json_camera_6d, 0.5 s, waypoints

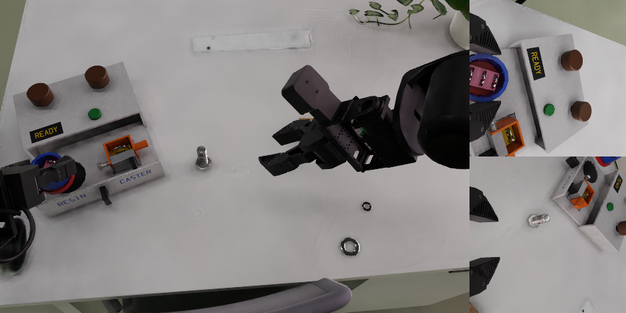R 71 -11 737, -50 12 85, 51 -76 41, 49. L -341 16 731, -8 -21 97, 99 -11 6, 62. Camera 767, 0 -47 -88
{"right": {"position": [0.071, -0.011, 0.737], "rotation": [-0.700, -0.638, -0.321, 0.506, -0.760, 0.407], "gripper": 0.049}, "left": {"position": [-0.341, 0.016, 0.731], "rotation": [-0.095, -0.971, -0.221, 0.992, -0.112, 0.061], "gripper": 0.062}}

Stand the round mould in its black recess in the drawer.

{"right": {"position": [0.071, -0.011, 0.737], "rotation": [-0.700, -0.638, -0.321, 0.507, -0.760, 0.407], "gripper": 0.050}, "left": {"position": [-0.344, 0.004, 0.769], "rotation": [-0.086, -0.913, -0.398, 0.991, -0.118, 0.056], "gripper": 0.021}}
